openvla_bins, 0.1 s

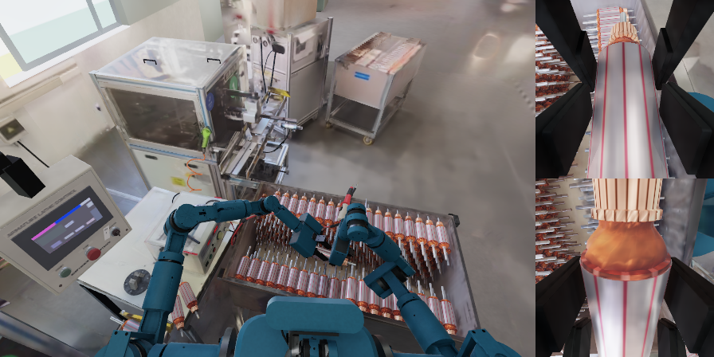R 256 301 1053, -5 68 73, -37 66 -65, 47. L 223 284 1053, 71 66 26, -39 67 -64, 46. Camera 1202, -2 -70 -71

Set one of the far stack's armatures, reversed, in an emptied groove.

128 128 128 128 128 128 6 128 128 128 128 128 128 14
